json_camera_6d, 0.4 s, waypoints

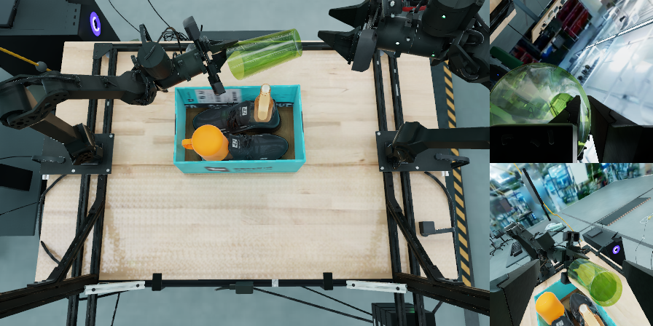R 157 -256 604, -93 -27 27, 38 -73 57, 79. L -25 -275 759, 91 -41 -2, -33 -71 -62, 7. Camera 981, 0 -22 -98
{"right": {"position": [0.157, -0.256, 0.604], "rotation": [-0.039, -0.629, -0.776, 0.378, -0.729, 0.571], "gripper": 0.079}, "left": {"position": [-0.025, -0.275, 0.759], "rotation": [-0.238, -0.572, 0.785, -0.330, -0.712, -0.620], "gripper": 0.007}}

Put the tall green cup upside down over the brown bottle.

{"right": {"position": [0.145, -0.267, 0.609], "rotation": [-0.056, -0.727, -0.684, 0.424, -0.638, 0.643], "gripper": 0.080}, "left": {"position": [-0.022, -0.267, 0.748], "rotation": [-0.145, -0.442, 0.885, -0.471, -0.756, -0.455], "gripper": 0.000}}
